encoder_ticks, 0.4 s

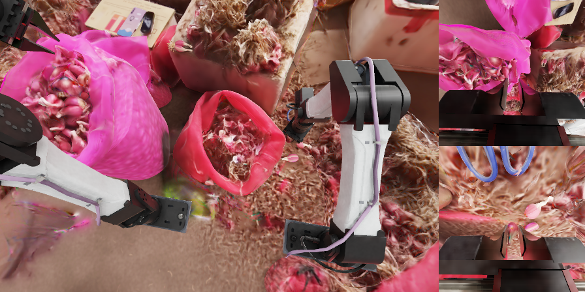R joints 8 157 75 -1 6 38, 354 -177 55, 13 -8 -99, -50 -86 1, 26. L joints 39 108 118 -78 2 -35, 323 459 547, 30 20 -93, 93 -30 23, 25. Camera 59 4 871, 26 13 -96, 17 -98 -8
2137,3831,2898,2039,2115,2477,26,2490,3282,3388,1156,2068,1645,25

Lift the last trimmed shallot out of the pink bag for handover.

2137,3851,2913,2045,2114,2476,0,2487,3282,3339,1203,2070,1639,25
